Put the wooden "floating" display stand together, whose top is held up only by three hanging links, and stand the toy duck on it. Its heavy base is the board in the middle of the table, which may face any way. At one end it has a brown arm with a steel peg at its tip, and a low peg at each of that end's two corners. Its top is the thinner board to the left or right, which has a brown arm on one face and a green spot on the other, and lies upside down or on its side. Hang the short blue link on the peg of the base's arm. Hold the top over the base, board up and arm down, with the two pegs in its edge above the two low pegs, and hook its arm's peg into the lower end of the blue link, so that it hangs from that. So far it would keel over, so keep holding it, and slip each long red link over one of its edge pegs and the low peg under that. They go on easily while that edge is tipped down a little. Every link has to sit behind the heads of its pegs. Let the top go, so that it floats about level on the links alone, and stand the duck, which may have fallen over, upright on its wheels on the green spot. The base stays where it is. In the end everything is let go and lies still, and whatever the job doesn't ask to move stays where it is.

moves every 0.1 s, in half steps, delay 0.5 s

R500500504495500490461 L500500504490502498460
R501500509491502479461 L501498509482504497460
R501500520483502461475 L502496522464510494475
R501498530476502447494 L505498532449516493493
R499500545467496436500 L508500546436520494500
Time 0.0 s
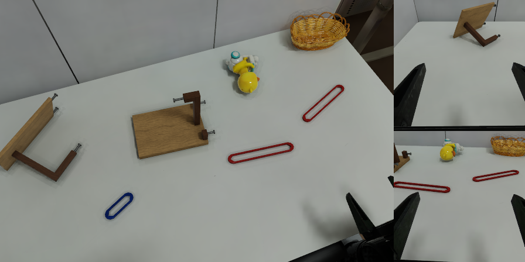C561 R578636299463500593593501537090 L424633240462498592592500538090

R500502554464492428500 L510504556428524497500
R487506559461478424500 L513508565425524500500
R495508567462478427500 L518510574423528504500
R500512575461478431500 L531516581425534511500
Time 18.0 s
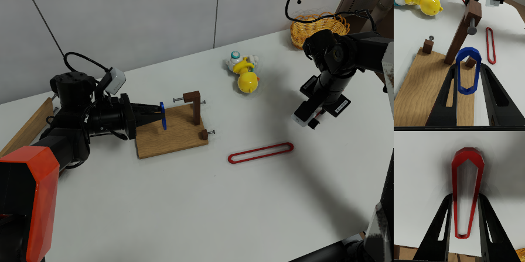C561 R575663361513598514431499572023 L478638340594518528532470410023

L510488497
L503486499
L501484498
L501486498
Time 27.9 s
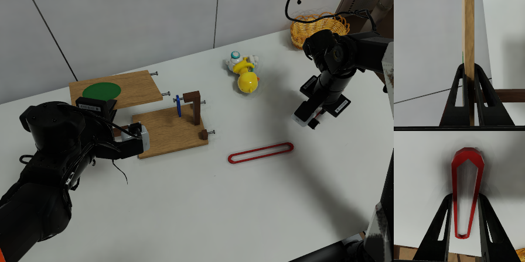C561 R575663361513598514431499572023 L463617334526530592489595472008

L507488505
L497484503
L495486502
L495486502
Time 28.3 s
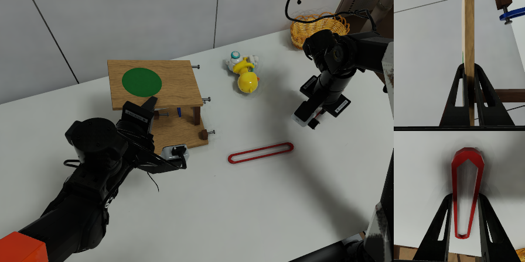C561 R575663361513598514431499572023 L477614333534517592477597490008

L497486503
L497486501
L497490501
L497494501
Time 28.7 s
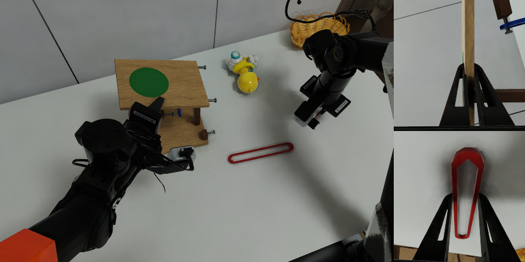C561 R575663361513598514431499572023 L479615333535517592476597492008

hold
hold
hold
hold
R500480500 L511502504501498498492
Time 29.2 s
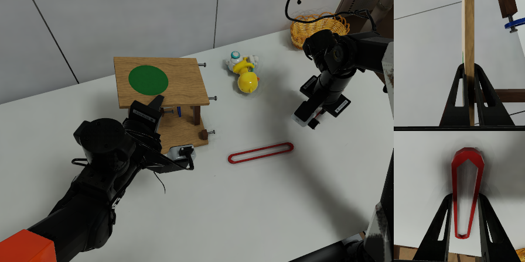C561 R575663361513598514431499572023 L479613333535515592476597493008

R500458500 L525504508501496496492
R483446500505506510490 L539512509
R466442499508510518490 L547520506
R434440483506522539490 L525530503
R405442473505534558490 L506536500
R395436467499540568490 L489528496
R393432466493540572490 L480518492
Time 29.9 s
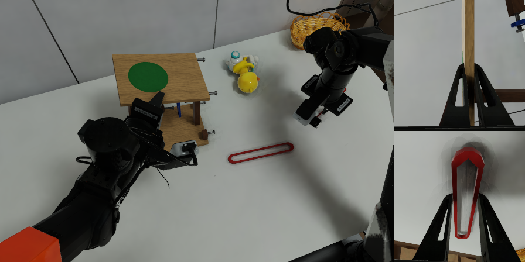C561 R575661360513599511432501573023 L481612334532513594477597494008

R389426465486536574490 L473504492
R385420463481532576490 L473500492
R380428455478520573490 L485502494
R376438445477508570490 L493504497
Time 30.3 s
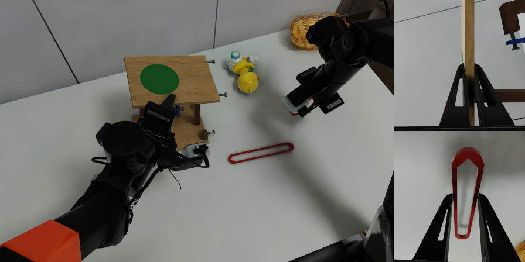C561 R557650354478597511457481588023 L484617335533513593477597494008

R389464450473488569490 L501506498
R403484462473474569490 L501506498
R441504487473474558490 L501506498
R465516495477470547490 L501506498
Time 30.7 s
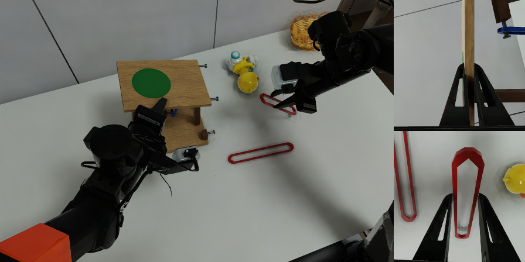C561 R537639348437578508490481598023 L480616334533513594477597494008

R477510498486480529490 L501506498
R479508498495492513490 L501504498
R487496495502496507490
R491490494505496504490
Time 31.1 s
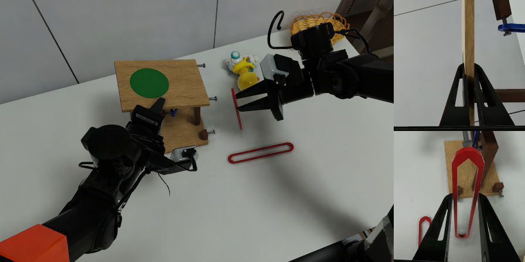C561 R514631340407532485484499599023 L480616334533513594477597494008

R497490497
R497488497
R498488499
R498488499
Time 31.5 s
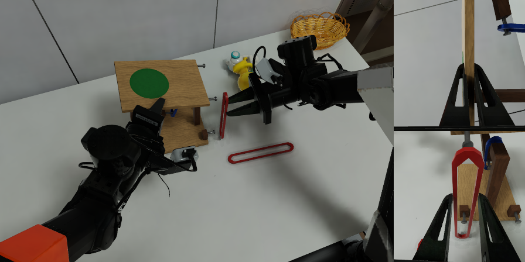C561 R510634339405518475476504597023 L480616334533513594478597494008

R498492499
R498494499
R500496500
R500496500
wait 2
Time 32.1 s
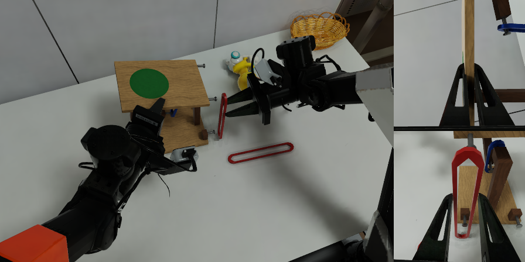C561 R510634339405518475475504597023 L480616334533513594477597494008

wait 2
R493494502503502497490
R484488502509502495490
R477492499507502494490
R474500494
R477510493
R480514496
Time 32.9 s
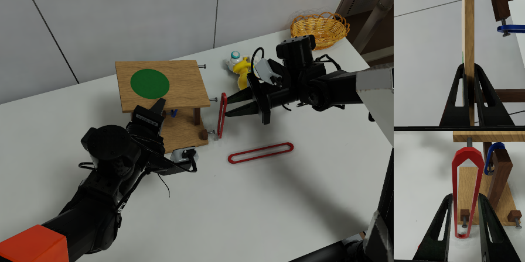C561 R510633339405518475475503597023 L480616333533514593477597494008

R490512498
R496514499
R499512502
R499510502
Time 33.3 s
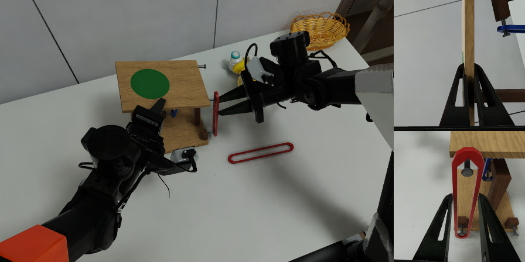C561 R505632338405521476475500597023 L480616333533514593477597494008

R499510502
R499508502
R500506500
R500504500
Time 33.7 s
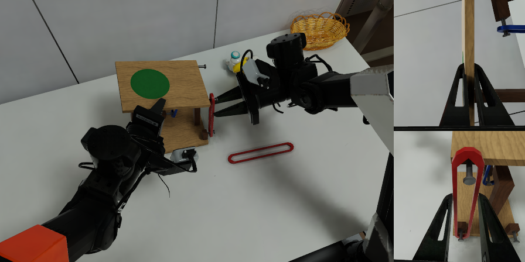C561 R504632338405521476475499597023 L480616333533514593477597494008

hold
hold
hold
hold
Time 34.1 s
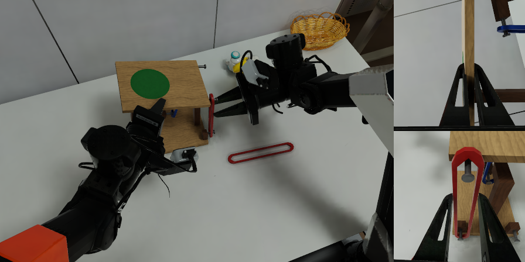C561 R504633338405521476476500597023 L480616333533514593477597494008

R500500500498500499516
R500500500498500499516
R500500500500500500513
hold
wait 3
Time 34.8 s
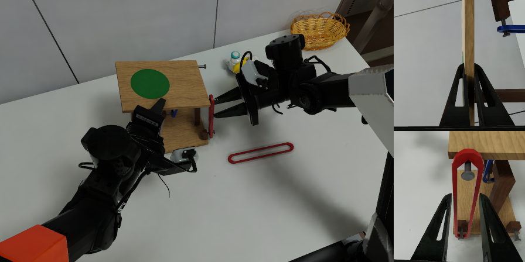C561 R504633338405521476476500597031 L480616333533514593477597494008

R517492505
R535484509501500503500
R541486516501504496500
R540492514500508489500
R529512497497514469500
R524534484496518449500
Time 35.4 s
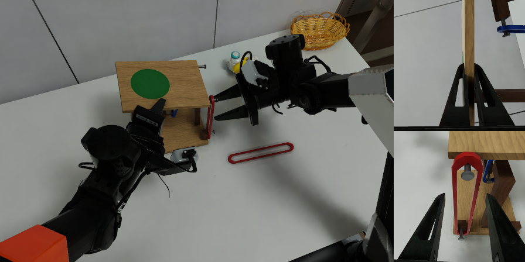C561 R504634338406522475475502597038 L480616333533514593477597494008

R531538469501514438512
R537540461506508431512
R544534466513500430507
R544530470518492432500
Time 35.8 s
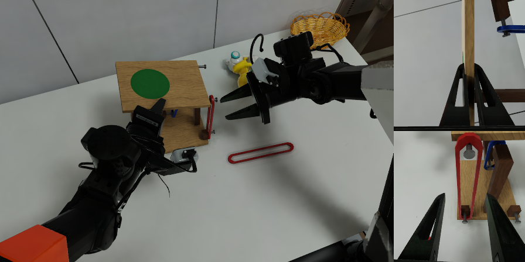C561 R512636339408533480481506598038 L480616333533514593477597494008

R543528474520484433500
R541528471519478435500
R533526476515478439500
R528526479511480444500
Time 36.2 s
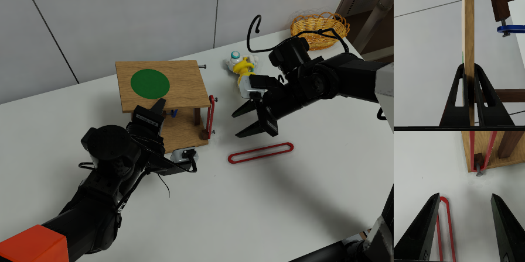C561 R519645334430570488493510599049 L480616333533514593477597494008

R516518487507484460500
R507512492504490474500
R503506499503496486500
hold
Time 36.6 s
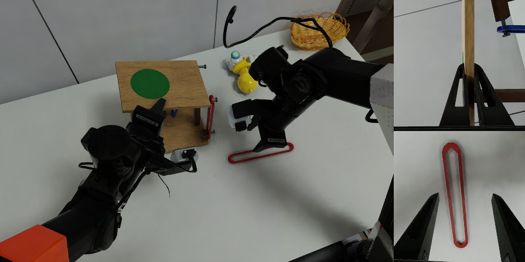C561 R529652329473596496485500599050 L480616333533514593477597494008

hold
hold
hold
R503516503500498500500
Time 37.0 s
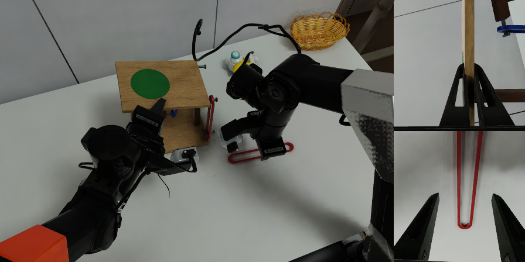C561 R533655327499600499476500597050 L480616333533514593477597494008

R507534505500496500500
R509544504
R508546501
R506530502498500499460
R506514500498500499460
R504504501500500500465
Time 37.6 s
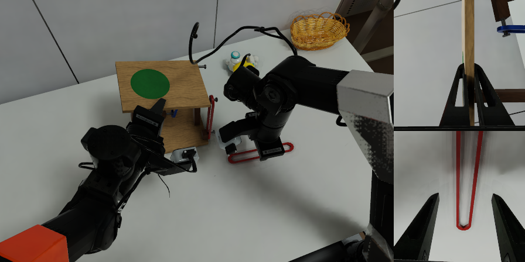C561 R532658327500600500474499597050 L480616333533514593477597494008

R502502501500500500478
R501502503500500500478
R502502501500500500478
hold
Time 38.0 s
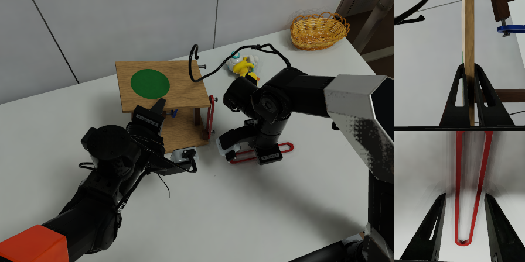C561 R533664327501600500474501597029 L480616333533514593477597494008

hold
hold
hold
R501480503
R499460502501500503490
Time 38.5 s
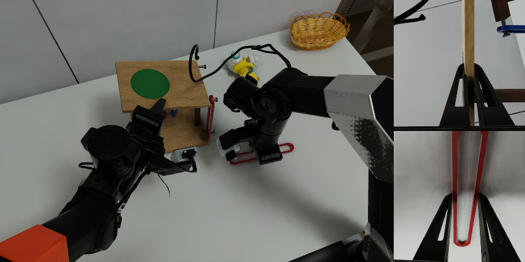C561 R533664327500600500474500597023 L480616333533514593477597494008

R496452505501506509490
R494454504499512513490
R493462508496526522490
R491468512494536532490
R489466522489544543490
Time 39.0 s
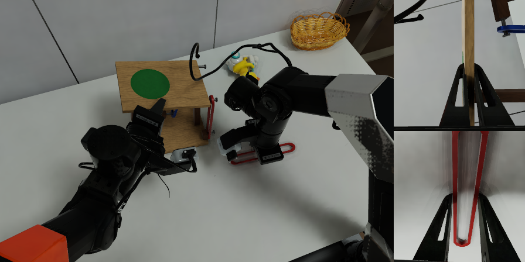C561 R534662327501600499474502597023 L480616333533514593477597494008

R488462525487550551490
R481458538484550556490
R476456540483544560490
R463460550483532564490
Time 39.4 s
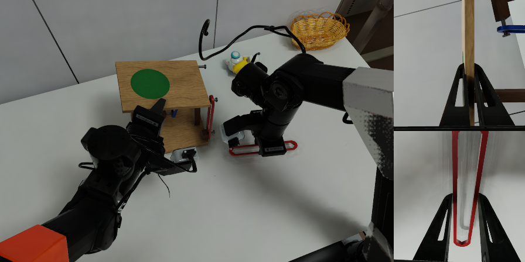C561 R532655329487599496490502599023 L480616333533514593477597494008

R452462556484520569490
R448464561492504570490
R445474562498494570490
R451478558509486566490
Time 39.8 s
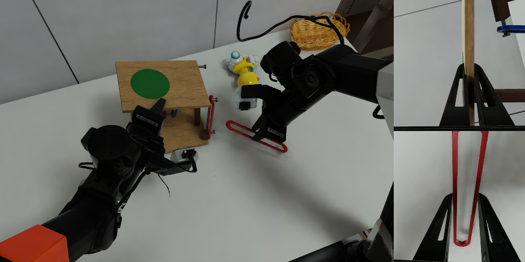C561 R527648335448585495520518596023 L480616333533514593477597494008

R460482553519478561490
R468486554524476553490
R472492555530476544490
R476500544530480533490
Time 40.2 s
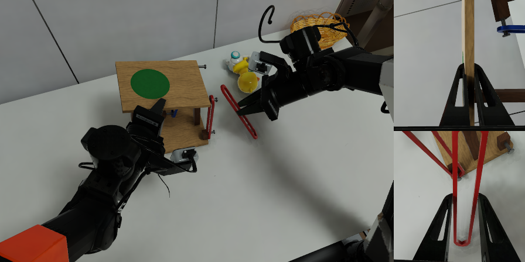C561 R517640345415553494514533593023 L480616333533514593477597494008

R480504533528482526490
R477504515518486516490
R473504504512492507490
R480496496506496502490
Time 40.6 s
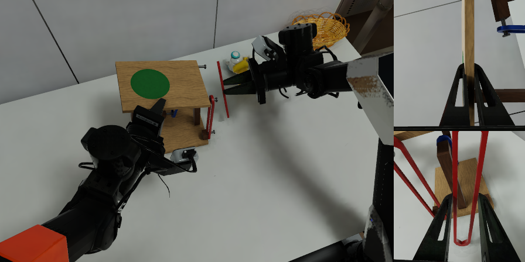C561 R510636356402515484487521597023 L480616333533514593477597494008

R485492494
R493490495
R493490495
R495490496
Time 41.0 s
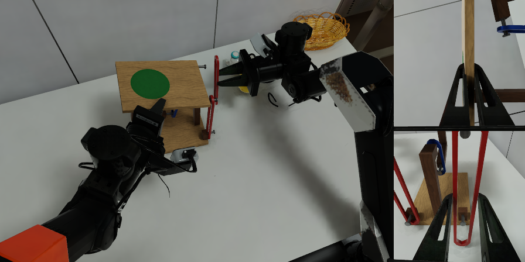C561 R506638362403503476476503597023 L480616333533514593477597494008

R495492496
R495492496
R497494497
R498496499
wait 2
